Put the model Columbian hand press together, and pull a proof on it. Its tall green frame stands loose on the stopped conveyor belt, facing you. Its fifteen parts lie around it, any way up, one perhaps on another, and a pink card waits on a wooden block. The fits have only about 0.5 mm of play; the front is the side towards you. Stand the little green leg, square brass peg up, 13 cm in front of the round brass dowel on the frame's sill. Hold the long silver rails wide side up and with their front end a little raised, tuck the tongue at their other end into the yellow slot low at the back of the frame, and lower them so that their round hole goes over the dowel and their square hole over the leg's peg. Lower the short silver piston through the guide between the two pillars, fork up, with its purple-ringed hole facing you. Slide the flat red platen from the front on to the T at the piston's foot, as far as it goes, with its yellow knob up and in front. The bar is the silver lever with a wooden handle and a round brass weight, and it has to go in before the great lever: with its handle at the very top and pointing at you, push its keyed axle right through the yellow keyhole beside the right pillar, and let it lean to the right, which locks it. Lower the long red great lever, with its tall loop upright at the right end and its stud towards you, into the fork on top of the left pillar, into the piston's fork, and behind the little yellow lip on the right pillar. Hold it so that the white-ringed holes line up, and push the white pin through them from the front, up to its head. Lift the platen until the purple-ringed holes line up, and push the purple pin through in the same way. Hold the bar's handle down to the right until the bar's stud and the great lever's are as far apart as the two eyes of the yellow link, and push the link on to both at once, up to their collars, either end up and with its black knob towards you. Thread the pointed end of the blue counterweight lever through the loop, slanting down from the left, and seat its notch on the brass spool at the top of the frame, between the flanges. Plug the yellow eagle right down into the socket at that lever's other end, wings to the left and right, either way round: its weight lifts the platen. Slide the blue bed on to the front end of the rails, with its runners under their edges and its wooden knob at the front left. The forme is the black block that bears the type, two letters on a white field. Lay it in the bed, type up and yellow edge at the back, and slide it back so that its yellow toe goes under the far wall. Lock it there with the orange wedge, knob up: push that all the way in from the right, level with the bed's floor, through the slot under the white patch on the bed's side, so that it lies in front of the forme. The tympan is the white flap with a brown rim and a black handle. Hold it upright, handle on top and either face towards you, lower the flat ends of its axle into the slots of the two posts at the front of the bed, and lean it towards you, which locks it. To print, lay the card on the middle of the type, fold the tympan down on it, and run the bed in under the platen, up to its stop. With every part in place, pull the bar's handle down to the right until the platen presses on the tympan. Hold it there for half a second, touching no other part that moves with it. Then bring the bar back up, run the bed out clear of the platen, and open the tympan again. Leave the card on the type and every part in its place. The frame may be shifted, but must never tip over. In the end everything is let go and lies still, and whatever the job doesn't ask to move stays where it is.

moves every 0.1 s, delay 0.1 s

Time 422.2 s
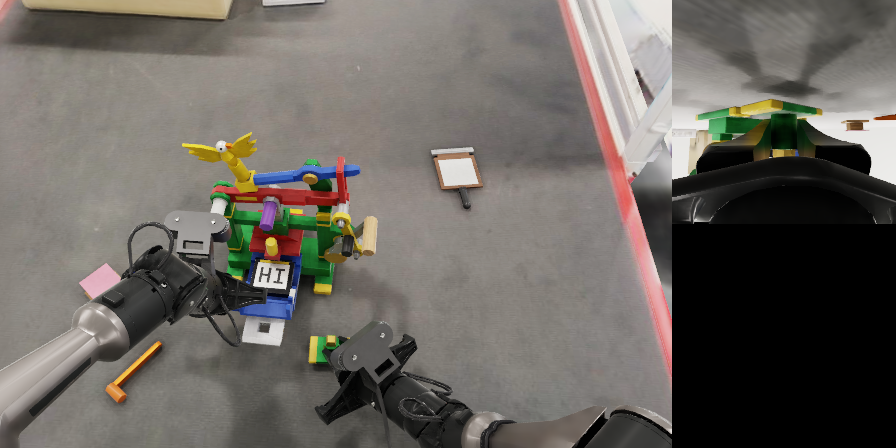C556 R499692322443555561427499432022 L458680337501591542400498506016

L501494502502502499490
L501494501502502499490
L501495501
L501495501
L502495501
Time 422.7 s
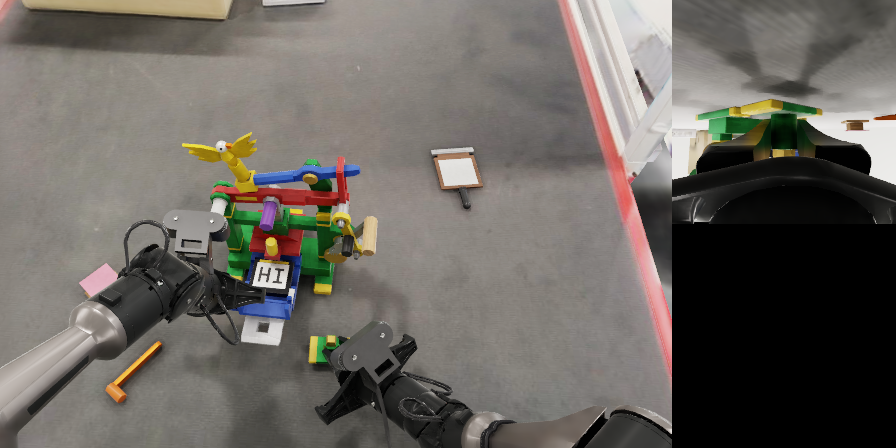C556 R499692322443555561427499432022 L457680337502591541400499507016

L502496500
L502496500
L502496501
L502497501
L502497501
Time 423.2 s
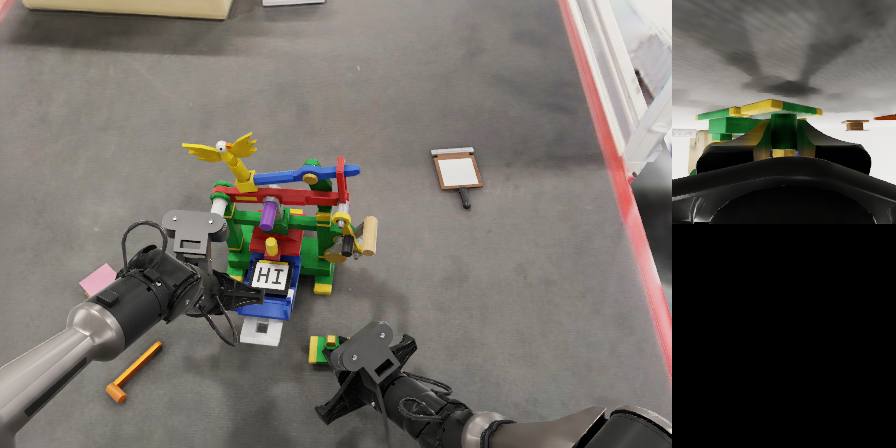C556 R499692322443555561427499432022 L457680337502591542400499507016

L502497501
L503496500
L504496499500501500490
L503495500
L503493502501500500490
L503493502
L503494502
L503494502
L503494502
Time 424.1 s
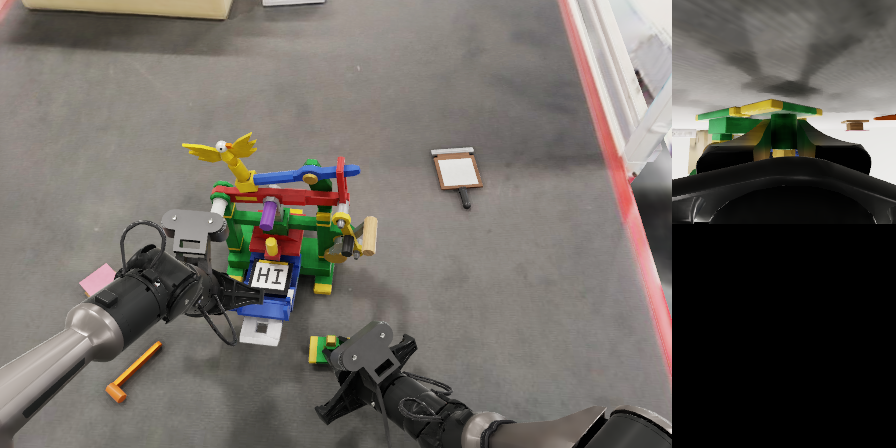C556 R499692322443555561427499432022 L457679336502591541400499508016

L503494502
L503494502
L503495502
L502496502
L502497502
L501498502
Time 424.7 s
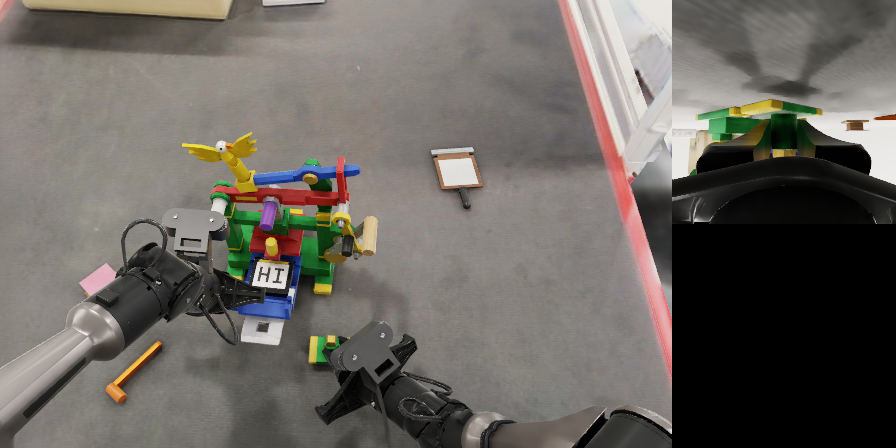C556 R499692322443555561427499432022 L458679336502591541400499507016

L501498502
R493501501 L500496503
R487501501 L500495505502500498490
R480501504501502500490 L500496503501500499490
R477500505 L500498501
R482500504
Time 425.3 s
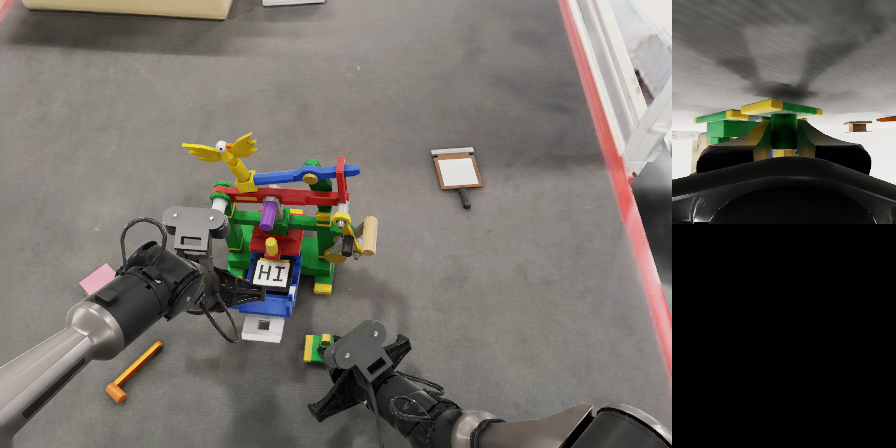C556 R496693323444555562425499434022 L458678337502591542400499507016

R484500503501501500490
R485499502
R486498501
R486498500
R486499500
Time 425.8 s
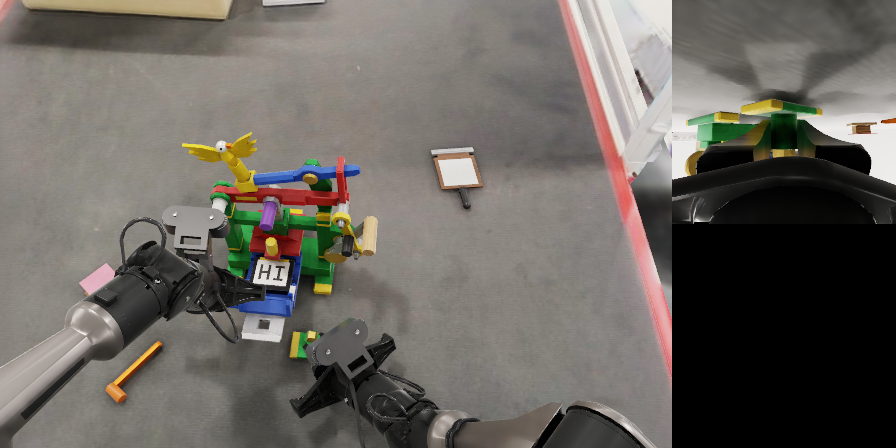C556 R492694324446555563423498436022 L458678337502591542400499507016

R486499499
R488499500
R490500501502500501490
R492499501
R493497500
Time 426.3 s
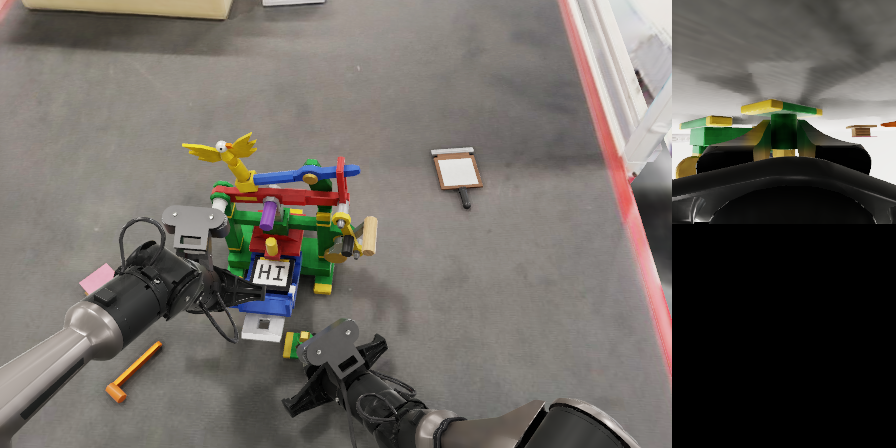C556 R489695325447555564422498437022 L458677337502591542400499508016

R494497499
R494498499
R494498499
R494497498
R495497498
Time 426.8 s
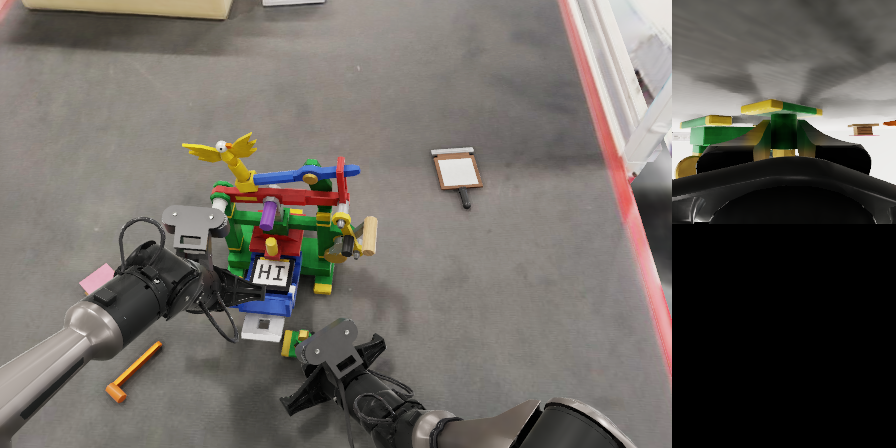C556 R489695325447555564422499437022 L458677337502591542400499508016

R497498499
R498498500
R499498501
R499498501
R499498500
R499498500
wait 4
R498502501499500499490
R495505501
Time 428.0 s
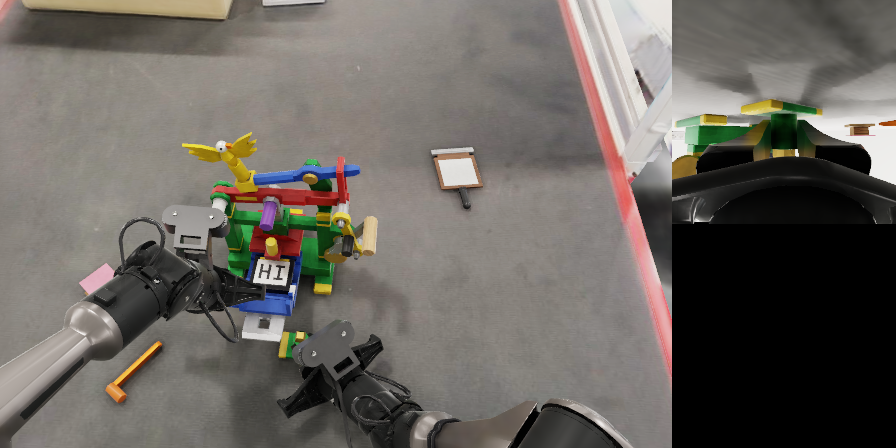C556 R488695325446554564423499436022 L458677337503590542400499508016

R490504501
R487504500
R485502501
R484501501
R490502500
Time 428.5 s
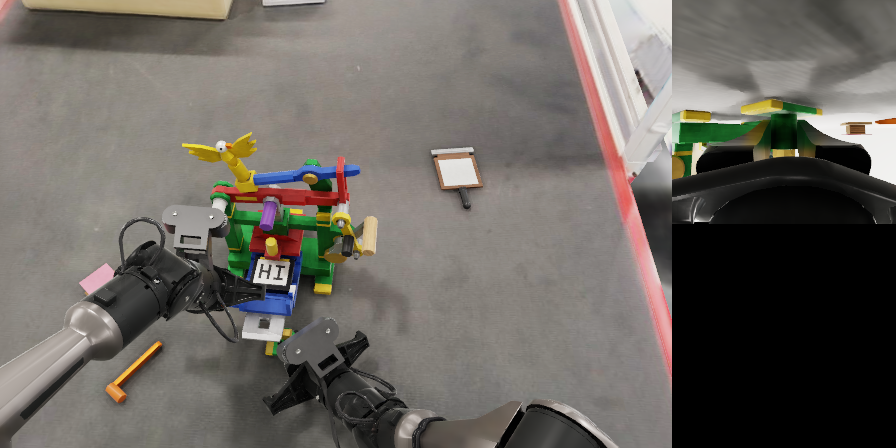C556 R482695326446554564424500436022 L458677337503590542400499508016

R492503500
R492503500
R492503500
R493504499
R494505499
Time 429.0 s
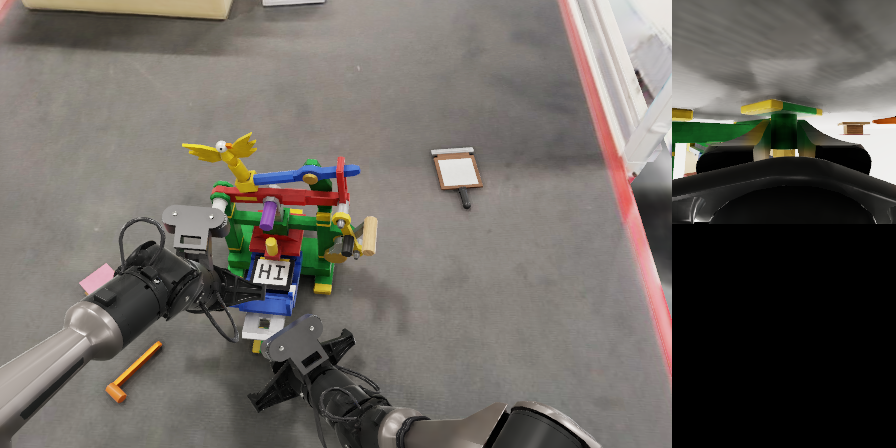C556 R477695326446554564423500436022 L458677337503590542400499508016

R493502498
R492498498499500500490
R495499498
R498500499
hold
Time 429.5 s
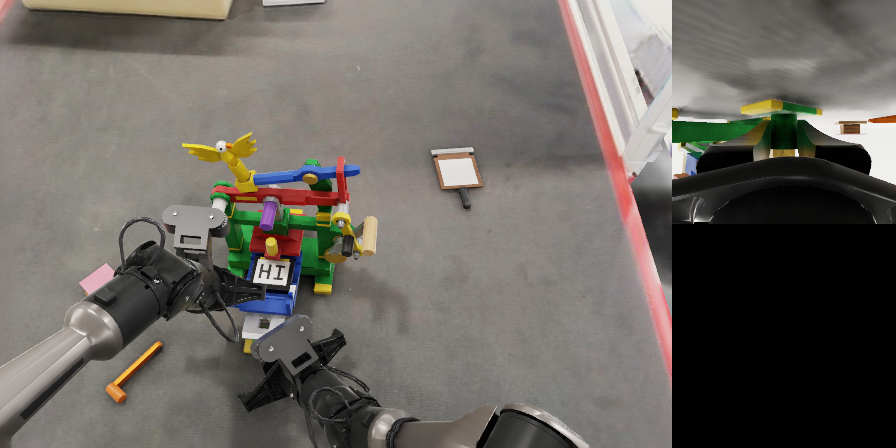C556 R475695326446554564423500436022 L458677337503590543400499508016

hold
hold
hold
hold
hold
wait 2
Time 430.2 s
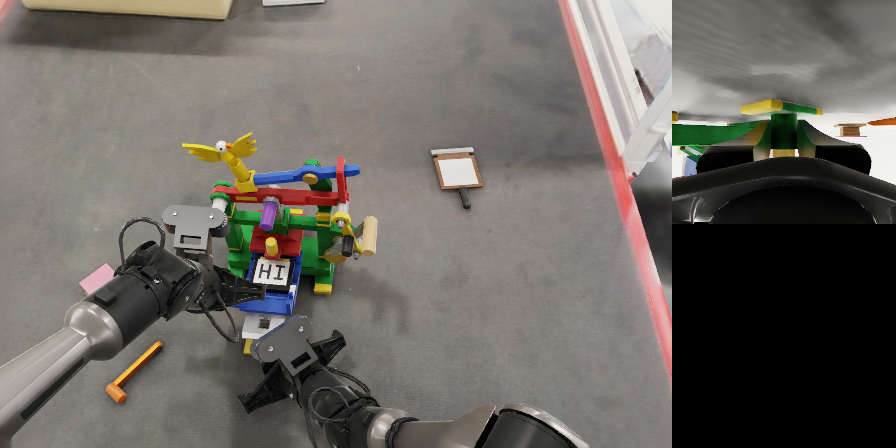C556 R475695326446555564423499436022 L458677337503590543400499508015

hold
R501500500
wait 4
R501504497499500499514
R500509495497499498510
R500510494497499498513
R499509494498499498505
R501506494
R503505494
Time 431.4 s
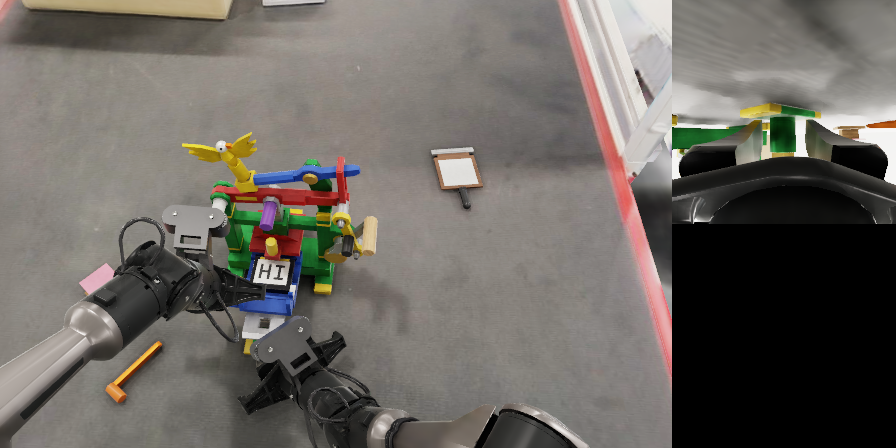C556 R475696325446556563424499435036 L458677337503590543400499508015

R508505489
R513504484499500499500
R516503481
R516503480
R523500485
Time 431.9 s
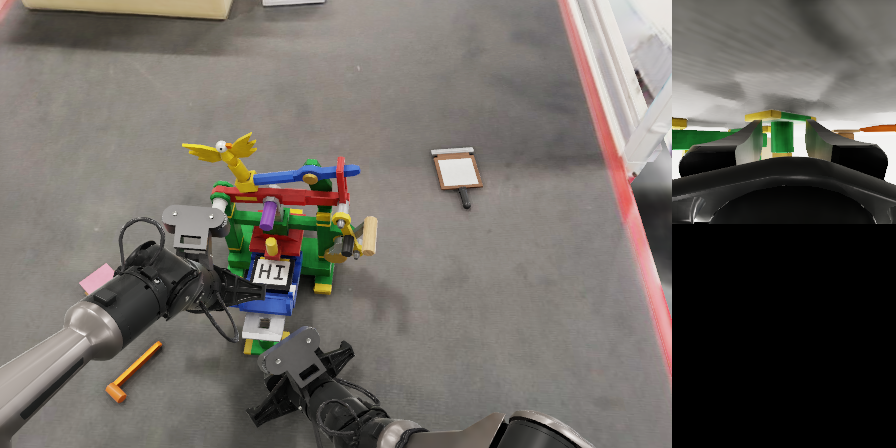C556 R479696321447557562424500435036 L458677337503590543400499508015

R529497490
R530493493501501500500
R527492495
R522493495501500501500
R516498497
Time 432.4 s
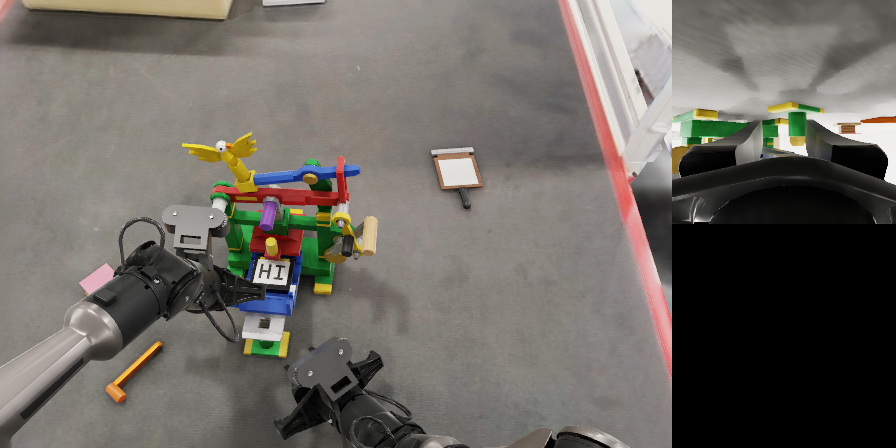C556 R488692317447556563423500436036 L458677337503590543400499508015

R514501497
R513502497
R512502497
R512503497
R512504497
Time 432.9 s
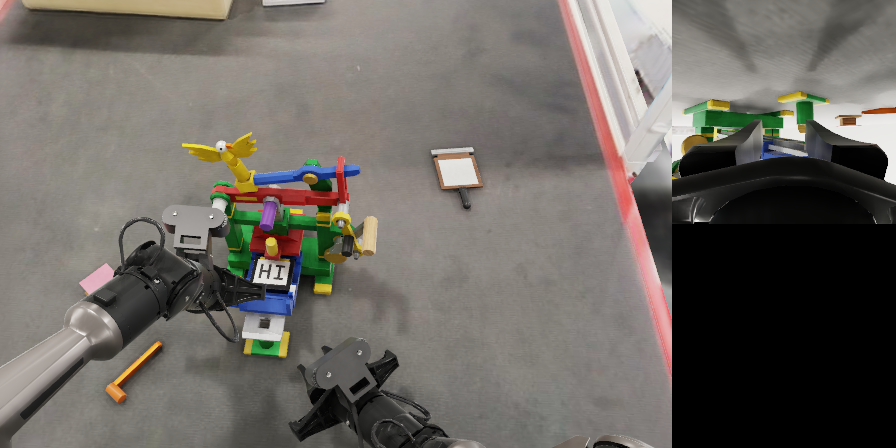C556 R493689316445554564424499435036 L458677337503590543400499508015

R512505497
R511505497
R509507498
R506508498
R505510498
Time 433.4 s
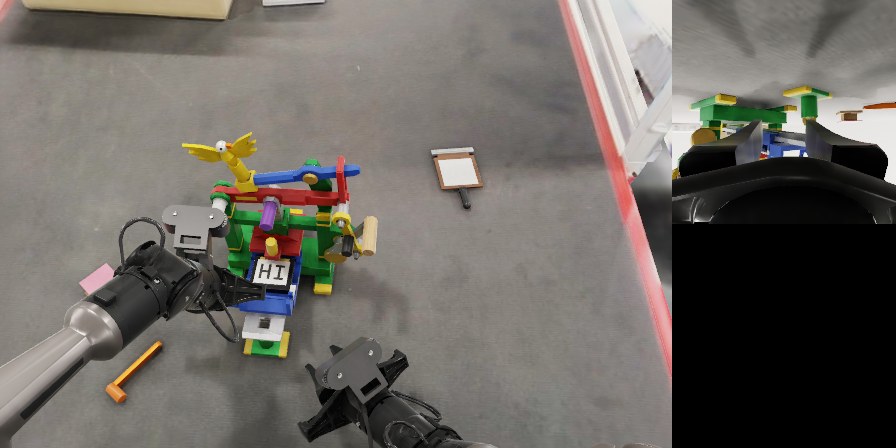C556 R495687315445553564424499435036 L458677337503590543400499508015

R504510498
R505511498
R504511498
R504509498
R502507499
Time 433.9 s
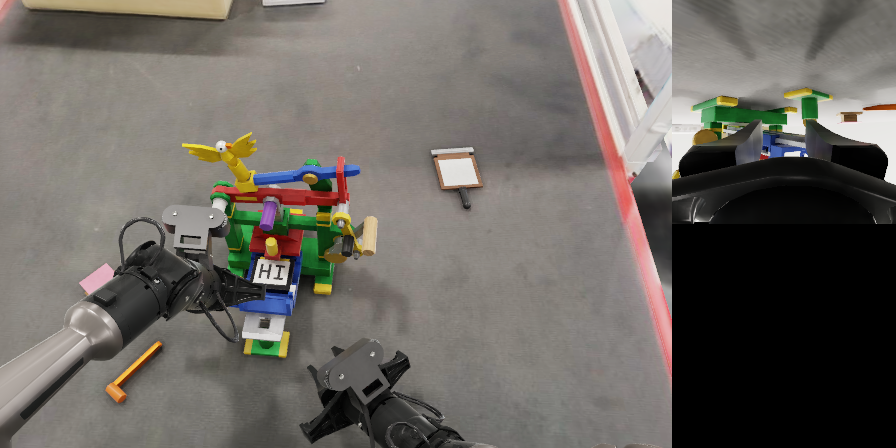C556 R496687315445554564424499435036 L458677337503590543400499508015

R502506500
R501505500
R500503500
hold
hold
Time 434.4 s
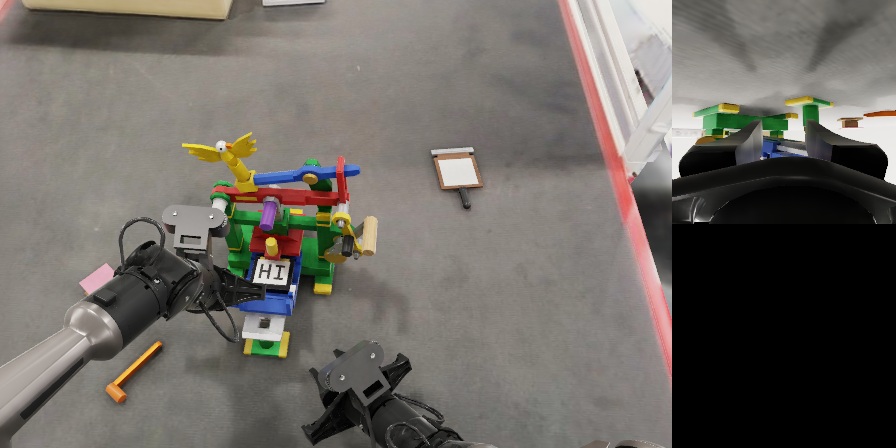C556 R497689315446556563424499436036 L458677337503590543400499508015

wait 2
L498503498500500501490
L496507497
L497509497
L497510498502501501490
L497511498
L498512498502501501490
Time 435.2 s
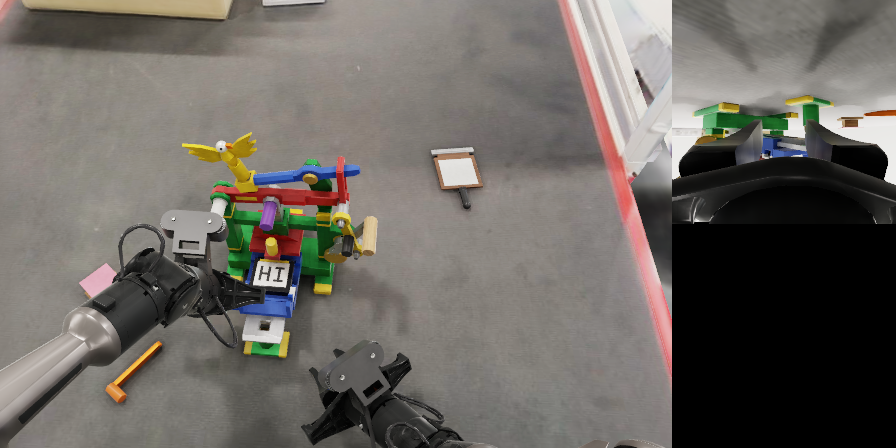C556 R496689315446555563424499436036 L458679337504589545400500508015

L500512497502501501490
L502512496502502501490
L501511495
L500511495502502502490
L500509497502501501490
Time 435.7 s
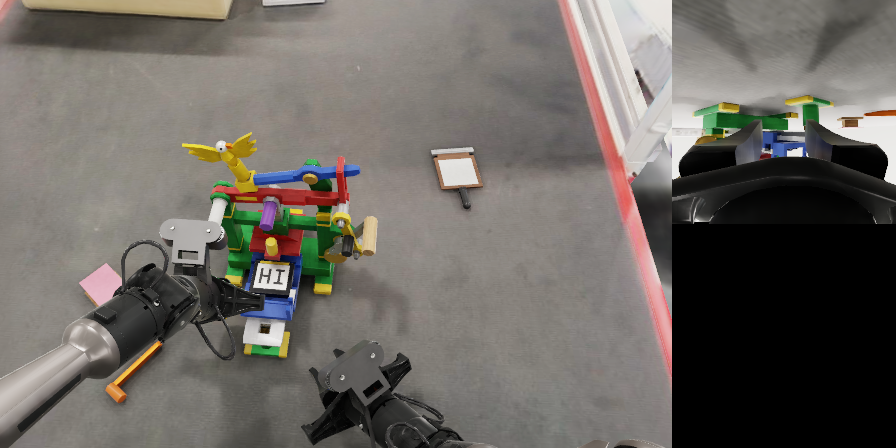C556 R496689315446555563424499436036 L458681336505587548400501508015

L500507500503500500490
L500505500
L500504500
L500503499
L500503499
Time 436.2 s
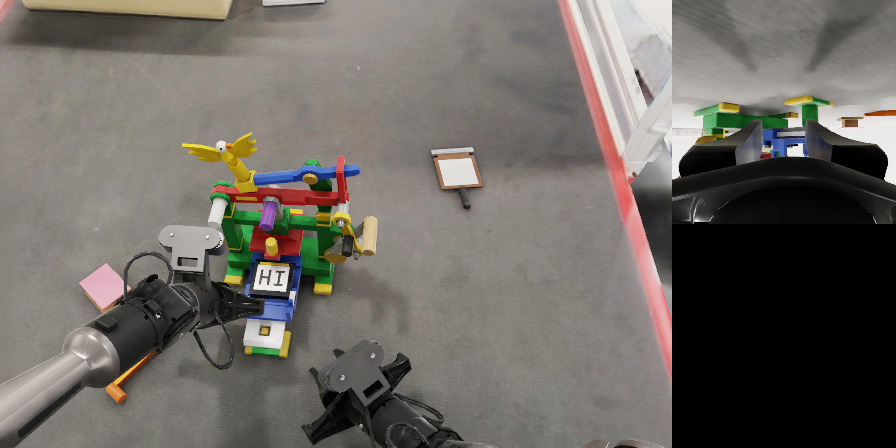C556 R496689315446555563424499436036 L458682336505586551400502507015

L500503499
L500503499
L500503500
L500502500
L500502499
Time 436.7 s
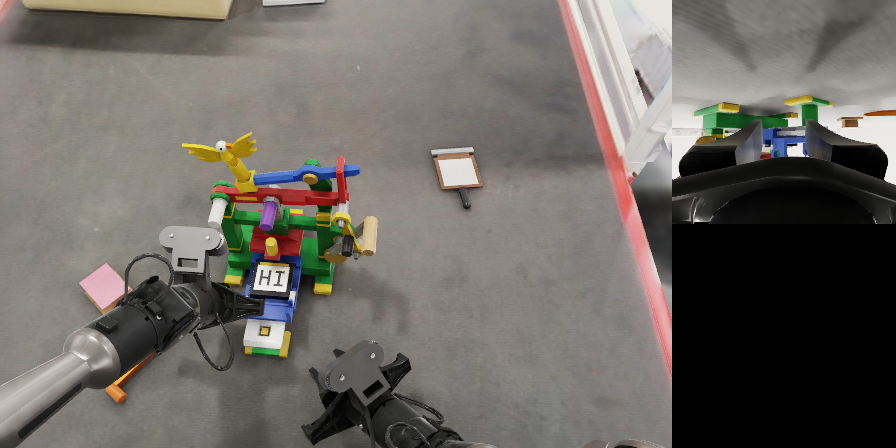C556 R496689315446555563424499435036 L458683336505586551400501508015

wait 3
L500499497
L500496494501500500490
L499498487
L498500481500499500490
L497501476
L497502474499500501490
L495503472498499502490
